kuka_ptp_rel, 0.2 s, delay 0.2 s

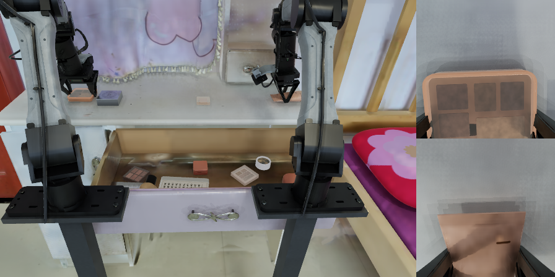R joints -6 131 106 -65 8 -95, 439 -298 22, -1 -14 -99, 100 -1 -1, 50. L joints 16 125 93 -42 6 16, 463 344 18, 28 -3 -96, -3 -100 2, 73. Camera -411 -3 413, 84 -5 -55, -5 -100 3

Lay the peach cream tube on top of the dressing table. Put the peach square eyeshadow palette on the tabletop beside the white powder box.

R: PTP_REL {A1 -0.02, A2 0.09, A3 0.08, A4 -0.05, A5 0.04, A6 0.02}
R: GRIP(39.4)
L: PTP_REL {A1 -0.02, A2 -0.04, A3 0.02, A4 0.04, A5 0.00, A6 -0.08}
L: GRIP(62.1)
